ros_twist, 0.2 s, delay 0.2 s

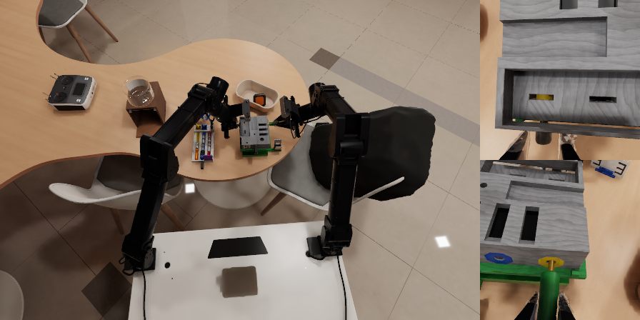R 460 -185 78, 8 84 -54, 100 -4 7, 14. L 463 -25 84, 13 -48 -87, -98 4 -17, 22. Camera -139 -7 927, 47 -2 -88, -7 -100 -1

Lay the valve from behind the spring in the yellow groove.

right_twist: {linear: {x: 0.000, y: 0.000, z: 0.000}, angular: {x: 0.00, y: 0.00, z: 0.00}}
right_gripper: {position: 0.000}
left_twist: {linear: {x: 0.002, y: -0.003, z: -0.003}, angular: {x: 0.00, y: 0.00, z: 0.00}}
left_gripper: {position: 0.022}
